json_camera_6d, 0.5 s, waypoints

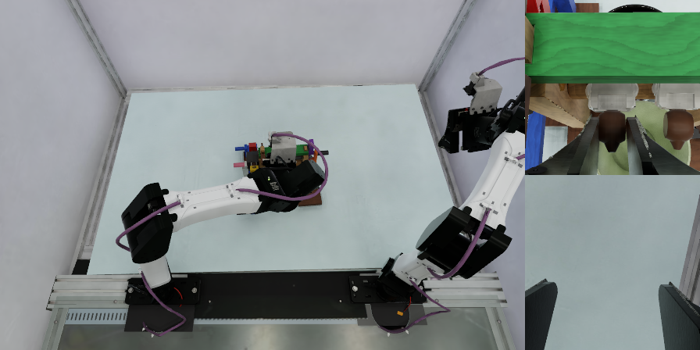R 479 -89 834, -11 -24 96, 98 -16 7, 59. L 41 -17 916, -6 -55 83, 100 -7 3, 14. Camera 961, -3 -50 -87
{"right": {"position": [0.479, -0.089, 0.834], "rotation": [-0.142, -0.956, -0.258, 0.984, -0.165, 0.069], "gripper": 0.059}, "left": {"position": [0.041, -0.017, 0.916], "rotation": [-0.044, -0.831, -0.555, 0.997, -0.071, 0.027], "gripper": 0.014}}

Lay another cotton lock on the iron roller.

{"right": {"position": [0.479, -0.089, 0.834], "rotation": [-0.142, -0.955, -0.259, 0.984, -0.165, 0.070], "gripper": 0.060}, "left": {"position": [0.045, -0.019, 0.915], "rotation": [-0.053, -0.830, -0.556, 0.997, -0.074, 0.015], "gripper": 0.000}}
